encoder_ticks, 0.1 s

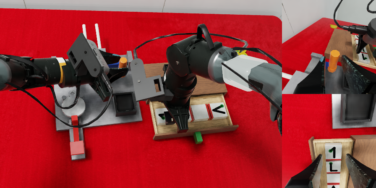R joints 26 108 -63 -2 50 -68, 296 -179 51, 0 0 -100, 100 4 0, 52. L joints -26 128 -71 64 -49 -38, 400 -66 97, 35 -89 -30, -93 -37 3, 35. Camera 4 4 690, 46 -17 -87, -11 -99 13
2342,3274,1326,2030,2622,1269,52,1748,3506,1240,2774,1493,1619,35

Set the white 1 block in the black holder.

2342,3290,1337,2028,2596,1271,53,1763,3430,1327,2747,1500,1630,36
